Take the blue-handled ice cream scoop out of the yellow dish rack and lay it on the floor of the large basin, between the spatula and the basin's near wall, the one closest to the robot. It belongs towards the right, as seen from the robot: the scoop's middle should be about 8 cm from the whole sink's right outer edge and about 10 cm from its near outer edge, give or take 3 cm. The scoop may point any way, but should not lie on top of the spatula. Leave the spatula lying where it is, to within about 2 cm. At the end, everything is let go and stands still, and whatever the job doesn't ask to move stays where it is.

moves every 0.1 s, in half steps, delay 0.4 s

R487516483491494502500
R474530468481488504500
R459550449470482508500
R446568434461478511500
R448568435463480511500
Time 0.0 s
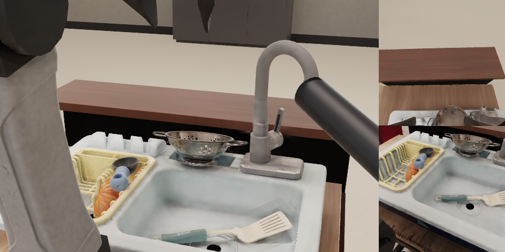C522 R497528416522566572596501470074

R447578430459480512500
R447582428456478514500
R452574435461480513500
R452578433459478512500
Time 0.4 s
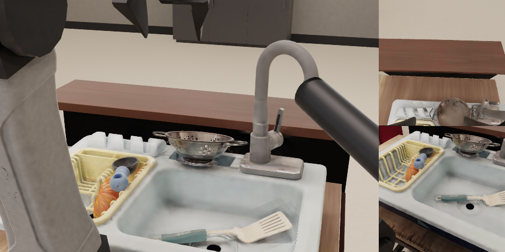C522 R494531412516572567597500477074

R452580433457478512500
R457574438461480511500
R460572443463482511500
R467566449467484510500
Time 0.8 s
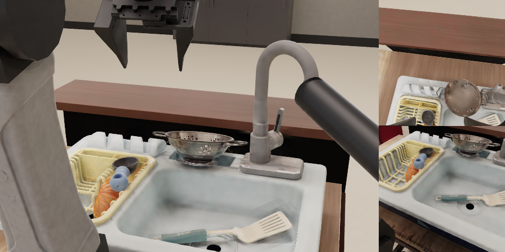C522 R488540405508582556599501485074

R471562453469484510500
R474556458472486509500
R476548465474488509500
R480544469476490507500
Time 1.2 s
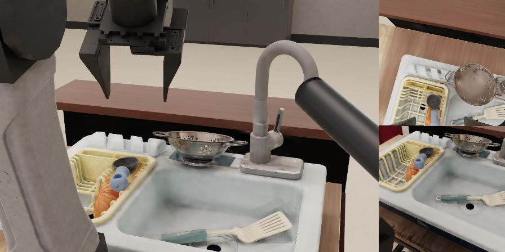C522 R483549398500590544600503494074

R481542472478492508500
R483542472478492508500
R483540474478492508500
R485540475478492506500
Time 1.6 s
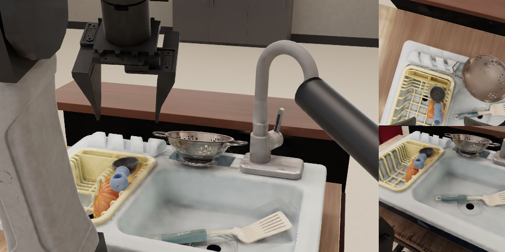C522 R480554395496593537600504499074

R485538475480492506500
R487532475482494507500
R488526479485496505500
R489522482487498505500
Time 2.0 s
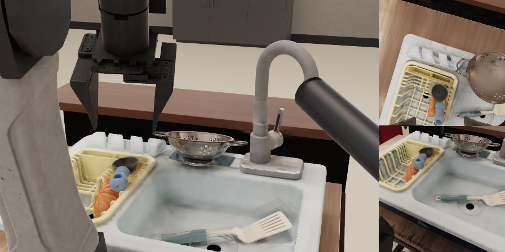C522 R479557394494594532600506502074

R489522482487498505500
R489522482487498505500
R489522482487498505500
R491518482487498504500
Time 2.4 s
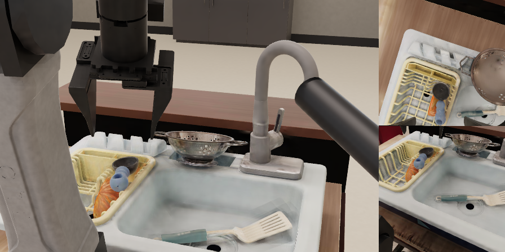C522 R479559393493595530600506503074

R493510486491498502500
R495502493
hold
hold
hold
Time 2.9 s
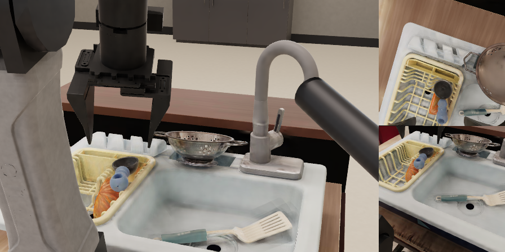C522 R477562391491597525600508504074

hold
R503516505500500500460
R505530505500500500460
R509538508502500500473
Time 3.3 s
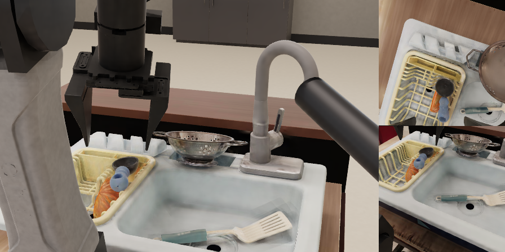C522 R477562390491597524600509504074

R509530516504502499494
R507522524509502498510
R507518526511502498500
R507518524509502498500
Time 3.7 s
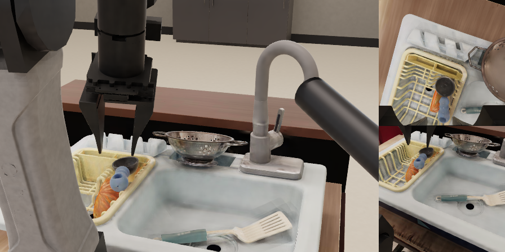C522 R477565389490597521599509504030

R508518522508502500500
R508514522508502500500
R506514520506502499500
R506512520506502499500
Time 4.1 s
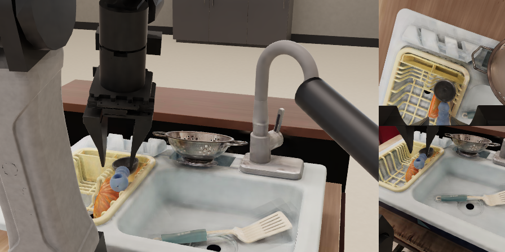C522 R477569390490597521599509504033

R505510517507502497500
R505506515507502497500
R505502513506502499500
R507500514507502497500
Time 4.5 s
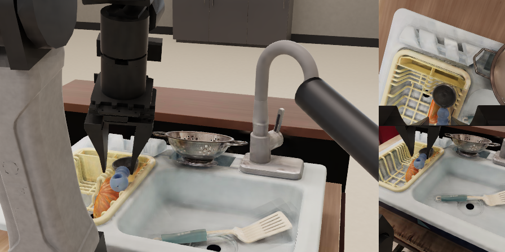C522 R477571391490597521599510505033

R507500514507502497500
R505500513506502499500
R506498509
R505498507
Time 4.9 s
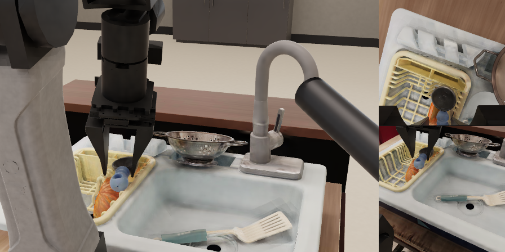C522 R477572391490597521599510505033

R504500503
hold
hold
hold
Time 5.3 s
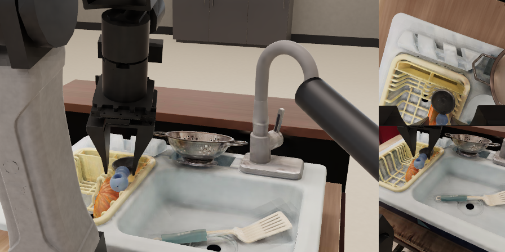C522 R477572392490597523599509505033

hold
hold
R498498498500500500466
R498498498500500500466
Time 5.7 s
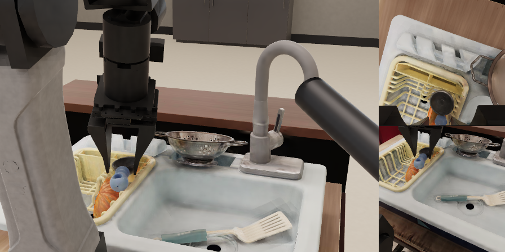C522 R478572393490597524600509504033

R498498498500500500481
R500500498498500500485
R500500498500500500485
R500498498500500500485
R502484498500502500490
